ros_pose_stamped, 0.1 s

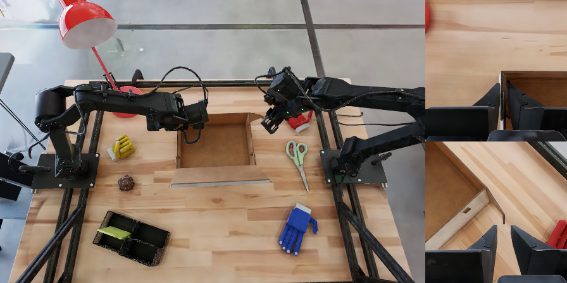R 162 -205 113, 29 34 -89, 75 -66 -1, 16. L 160 115 73, 45 3 -89, 3 -100 -2, 5. Camera -253 8 834, 40 -2 -92, -2 -100 1
right_pose: {position: {x: 0.1615, y: -0.2054, z: 0.1133}, orientation: {x: -0.887, y: -0.400, z: -0.208, w: 0.097}}
right_gripper: {position: 0.0159}
left_pose: {position: {x: 0.1599, y: 0.1149, z: 0.0727}, orientation: {x: -0.973, y: -0.011, z: -0.232, w: 0.011}}
left_gripper: {position: 0.0052}

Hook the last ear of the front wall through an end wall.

right_pose: {position: {x: 0.1647, y: -0.2032, z: 0.0981}, orientation: {x: -0.885, y: -0.405, z: -0.207, w: 0.098}}
right_gripper: {position: 0.0155}
left_pose: {position: {x: 0.1599, y: 0.1149, z: 0.0729}, orientation: {x: -0.973, y: -0.011, z: -0.232, w: 0.011}}
left_gripper: {position: 0.0000}
